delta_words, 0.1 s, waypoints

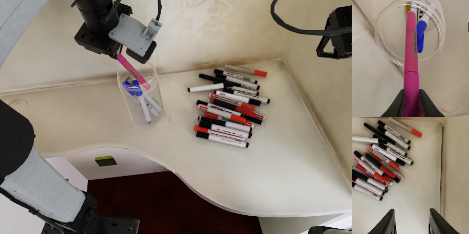R 253 306 338, -10 87 48, 98 1 19, 32. L -147 350 405, -4 97 25, -40 21 -89, 13. Camera 600, -5 83 55, 100 6 0

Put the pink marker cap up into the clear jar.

R left 1 open 1 L right 23 down 30 away 15 tipnear 4 cw 3 tipleft 7 close 13
